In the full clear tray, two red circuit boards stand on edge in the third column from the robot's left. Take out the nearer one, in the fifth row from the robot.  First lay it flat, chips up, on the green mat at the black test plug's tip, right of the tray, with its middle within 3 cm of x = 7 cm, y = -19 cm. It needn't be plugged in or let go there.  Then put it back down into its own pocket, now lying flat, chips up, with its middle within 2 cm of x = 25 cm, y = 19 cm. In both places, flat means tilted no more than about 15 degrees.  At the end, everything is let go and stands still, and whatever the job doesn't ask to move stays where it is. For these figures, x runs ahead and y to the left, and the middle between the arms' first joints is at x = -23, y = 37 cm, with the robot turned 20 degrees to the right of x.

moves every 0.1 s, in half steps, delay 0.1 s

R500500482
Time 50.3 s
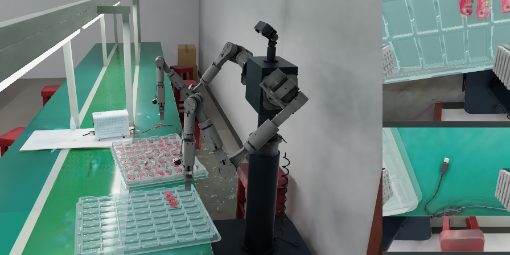C520 R456688790502600498492502600083e500659806 L494686584495600502490498599083e533666582

R498500460500496500500
R498500425498488502500
R498502401498486502500
R498502379498480502493
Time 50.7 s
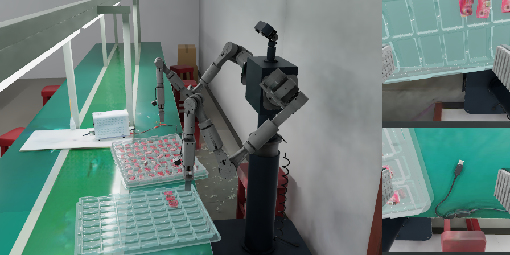C520 R456689781502600499488501599082e500658800 L494686584495600502490498599082e533666582

R498500369498476502493
R498500363500474504488
R498500365500472504494
R500500365498470502492
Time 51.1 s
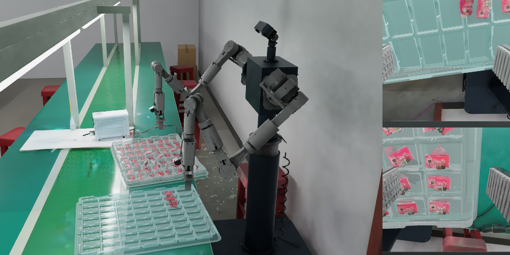C520 R455690755500600499472501596070e499656784 L494686584495600502490498599082e533666582

R500500365498470502494
R500500367498472504490
R500500365498472504494e491458437
R502500365500474502491e488448438
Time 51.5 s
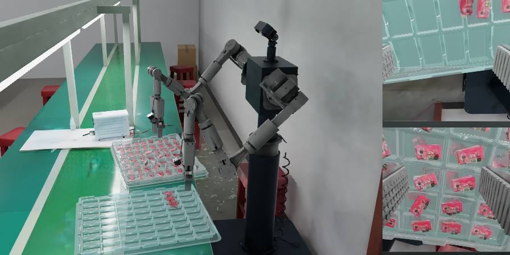C520 R454691727498600498453501588059e499650768 L494686584495600502490498599082e533666582

R500498369500474502494
R502504367500476502491
R503510376500480502495
R506526408498488502500e501454456
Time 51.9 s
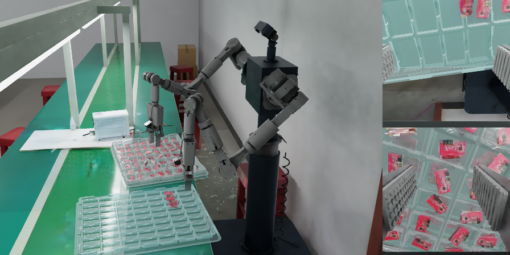C520 R452692701496600498439500579048e498639755 L494686584495600502490498599082e533666582

R506542440500494500500e498472480
R503542474
R505532492
R505516494
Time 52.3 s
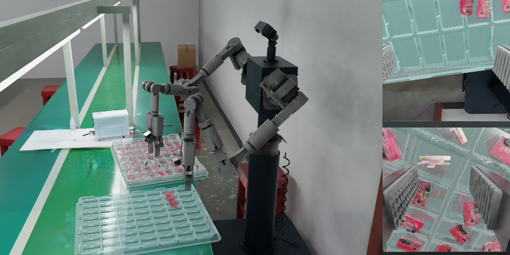C520 R452700690496600498435499576045e498633749 L494686584495600502490498599082e533666582

R505504494e495500508
R503498494e493496507
R500496496
R502498496
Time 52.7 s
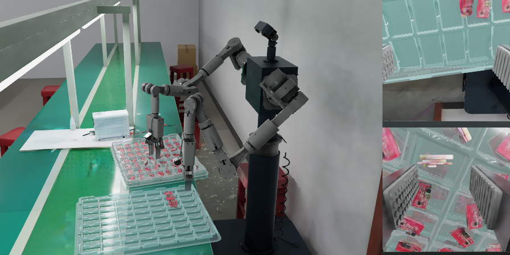C520 R453702690496600498435499576045e498633749 L494686584495600502490498599082e533666582

R503498494
R502498496
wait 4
R499506494
R499512486
R501514488
R501514492498500500500e491494507
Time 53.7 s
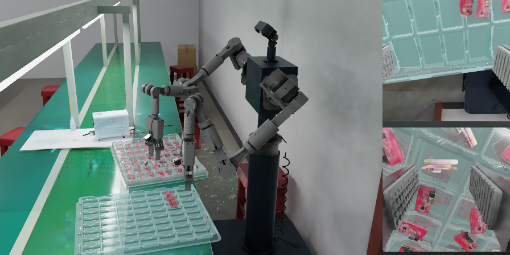C520 R453703688496600498435499576045e498633748 L494686584495600502490498599082e533666582

R500518496e489496513
R496520504
R498516502
R500512500
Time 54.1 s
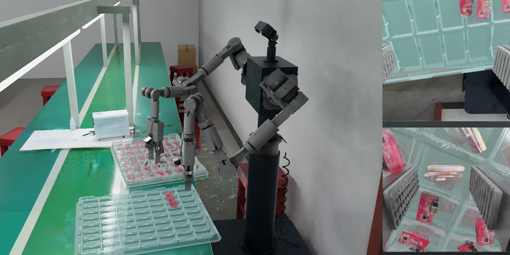C520 R452707687496600497435500576045e497632749 L494686584495600502490498599082e533666582

R502506500500500500495
R502500500500500500495
R500500500500500500491e489490509
R500500500500500500491e489490509
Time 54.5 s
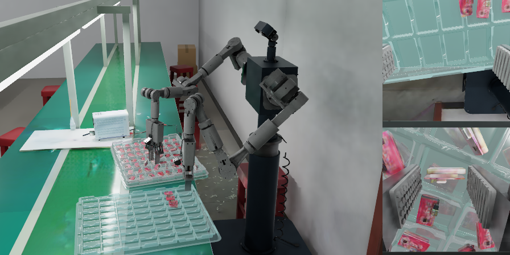C520 R453707686496600496435500576040e497632749 L494686584495600502490498599082e533666582

R498500504502500500491
R500500500500500500491
R500500500500500500495
R500502502500500500495
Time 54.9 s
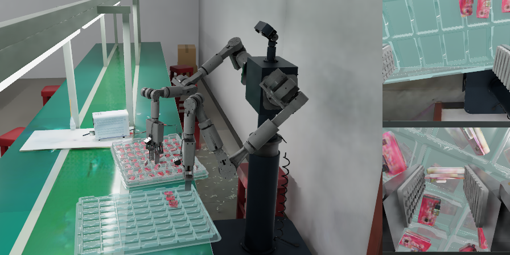C520 R453707686496600496435500576035e496631750 L494686584495600502490498599082e533666582

R500500500500500500495
R502500500500500500506
R500484500
R500468500
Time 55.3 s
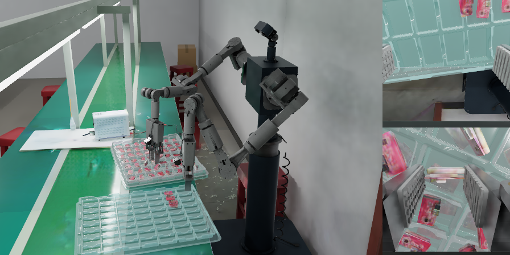C520 R453707686496600497435500576035e496631750 L494686584495600502490498599082e533666582

R498458500
R498454498
R497448530502498496500
R496444560505498494500e463480546
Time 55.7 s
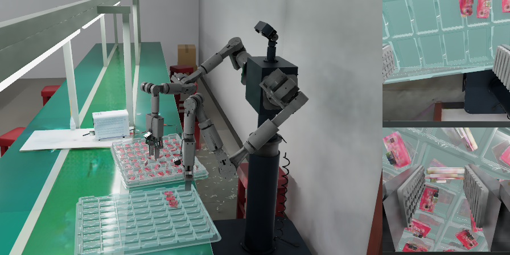C520 R453699688497600498435500576035e494629752 L494686584495600502490498599082e533666582

R490464599509498493500e458496572
R491486630513496489500
R491500640516494486500
R492502638516494486500
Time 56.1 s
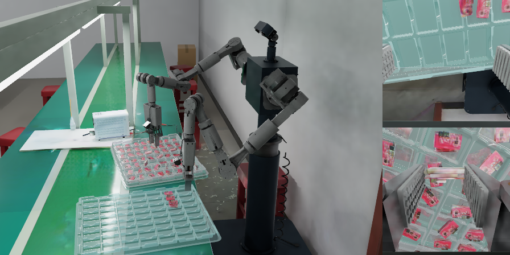C520 R452692710504600505433499574035e487628764 L494686584495600502490498599082e533666582

R492502634516496486500
R494504636518494484500
R494504638518494482500
R494502638518494482500
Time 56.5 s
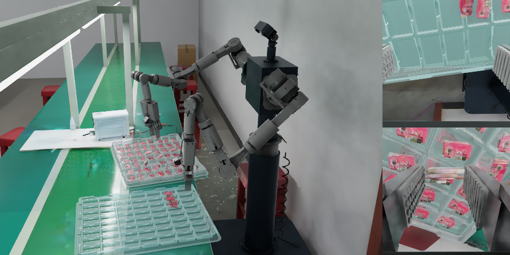C520 R450693739515597518429498570035e483628779 L494686584495600502490498599082e533666582

R494502638518494484500
R494502634518494484500
R493504640518496484500
R494504634516496486500
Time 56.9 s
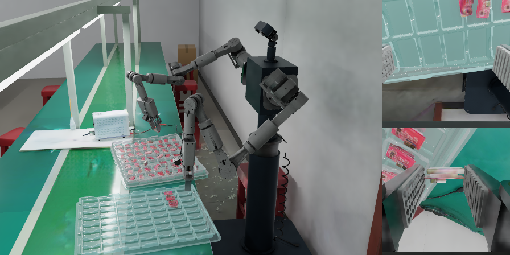C520 R449694768526591531425499566035e480627792 L494686584495600502490498599082e533666582

R496534620513496487500e505512547
R497562604511498491500e511524531
R504572559507500493500
R502566522
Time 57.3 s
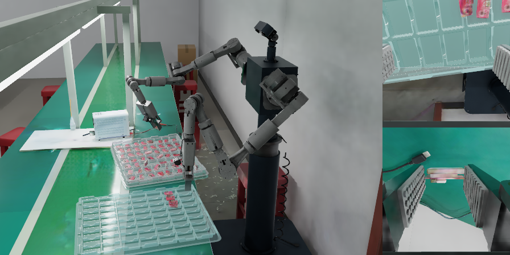C520 R449703792533585541423499564035e481629800 L494686584495600502490498599082e533666582

R504546502
R502528498
R500512500500500500514
R502502500500500500512
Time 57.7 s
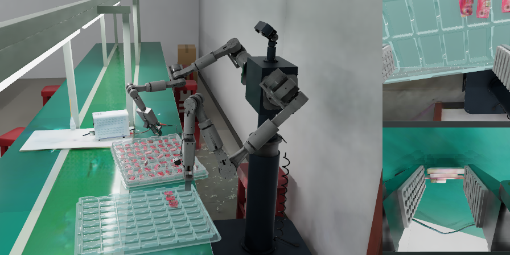C520 R449711793534585542423499564035e482631798 L494686584495600502490498599082e533666582

R500500500500500500509
hold
hold
hold
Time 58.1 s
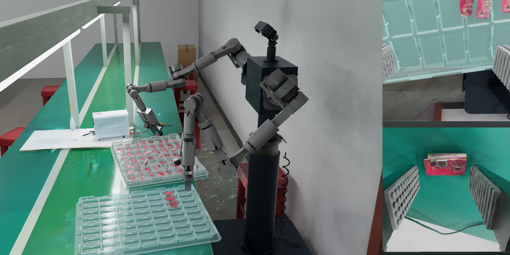C520 R449711793534584542423500564045e482631798 L494686584495600502490498599082e533666582

hold
hold
hold
R500504502480498516500
R500510502461496530500
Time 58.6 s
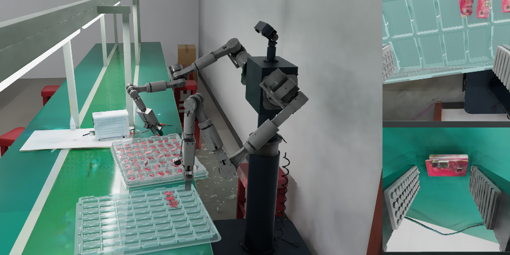C520 R449712792531587538422500563045e484633802 L494686584495600502490498599082e533666582

R504514521456498536500
R503512514454498537500
R502512516458498534500
R505512515458498532500
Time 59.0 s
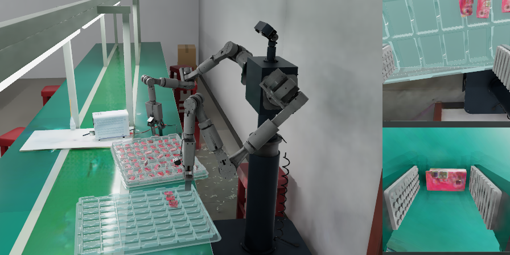C520 R448714792505600507421500561045e497644832 L494686584495600502490498599082e533666582

R507508513478500518495
R509504513498500504495
R502500502500500500491
R500500500500500500491
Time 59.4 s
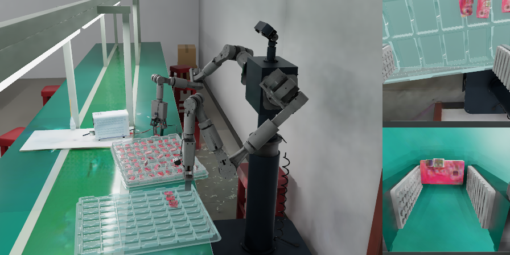C520 R449715794494600493421500561039e509648845 L494686584495600502490498599082e533666582

R500500500500500500491
R500500500500500500491
R500500500500500500495
R500484500500500500495
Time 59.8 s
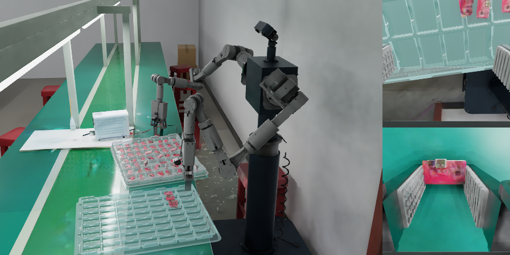C520 R449715794494600493421500561035e509647845 L494686584495600502490498599082e533666582

R500468500500500500495
R499444492500502500506
R499424486500504500500
R498424443500508502500
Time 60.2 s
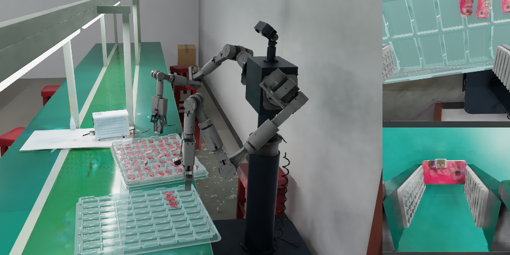C520 R449706793495600493421500562035e506645844 L494686584495600502490498599082e533666582

R500434403500514502500
R501460371498516502500
R502488365498518502500
R507496358498518500500
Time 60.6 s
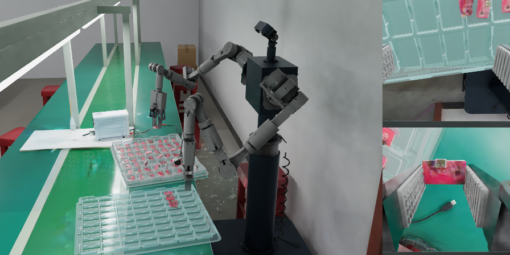C520 R449695773492599494430499571035e496644829 L494686584495600502490498599082e533666582

R507496358500520500500
R509498358500522500500e484514362
R509498358498520500500e494510363
R511498356498520500500
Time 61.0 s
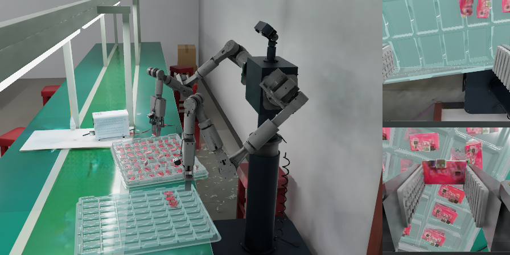C520 R450695744491599495443499582035e492647802 L494686584495600502490498599082e533666582

R511496358498520500500
R511496358498520500500
R510498364500520500500
R511500360500516498500
